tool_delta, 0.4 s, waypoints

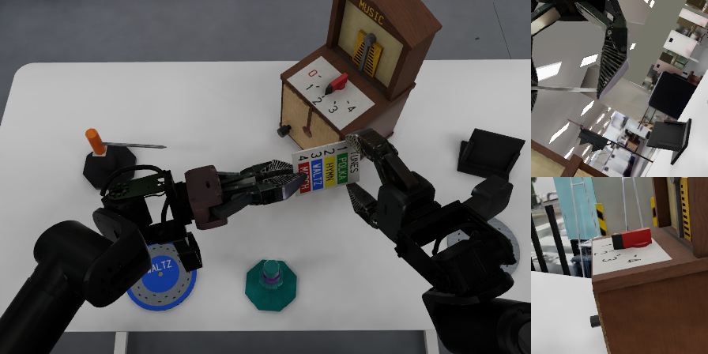R 115 651 352, -47 41 78, 9 90 -42, 83. L 45 642 317, 97 1 26, -24 42 88, 3. Camera 858, -1 90 44, 100 1 0

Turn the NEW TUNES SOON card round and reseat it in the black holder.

R500501500500500500459 L500499500500500500523
